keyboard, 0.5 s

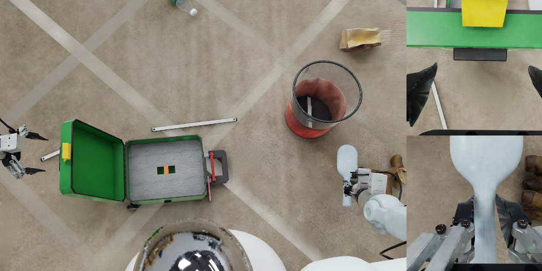R 516 1310 244, 4 89 45, 100 0 -7, 22. L -458 1047 274, 62 78 5, 9 -1 -100, 92. Camera 1425, 0 95 30, 100 0 0

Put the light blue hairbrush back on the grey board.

R> a129 r32 s10 q25 x14
